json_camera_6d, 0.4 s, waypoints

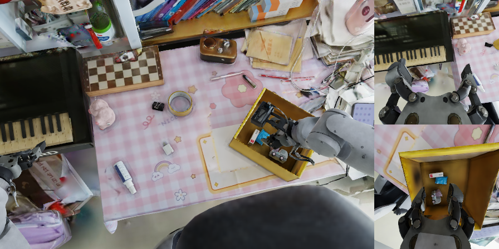R 256 28 945, -36 4 93, 58 -77 25, 57. L -453 51 812, -6 -61 79, 100 -5 3, 121. Camera 1032, 0 -28 -96
{"right": {"position": [0.256, 0.028, 0.945], "rotation": [-0.731, -0.633, -0.255, 0.581, -0.773, 0.254], "gripper": 0.057}, "left": {"position": [-0.453, 0.051, 0.812], "rotation": [-0.019, -0.795, -0.607, 0.998, -0.050, 0.035], "gripper": 0.121}}

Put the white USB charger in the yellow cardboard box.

{"right": {"position": [0.198, 0.020, 0.906], "rotation": [-0.696, -0.678, -0.237, 0.628, -0.734, 0.257], "gripper": 0.057}, "left": {"position": [-0.453, 0.051, 0.812], "rotation": [-0.019, -0.795, -0.607, 0.998, -0.050, 0.035], "gripper": 0.121}}
